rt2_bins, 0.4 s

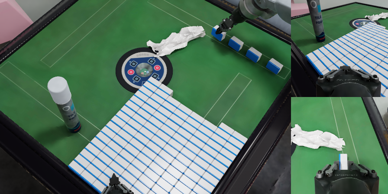R 538 -674 68, 43 -2 -90, -7 -100 -1, 22. L 417 -74 41, 67 -46 -59, -57 -82 0, 0. Camera 137 76 987, 36 -36 -86, -70 -72 0

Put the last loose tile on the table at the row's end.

0 131 120 112 128 128 128 229 128 128 128 128 128 128 255
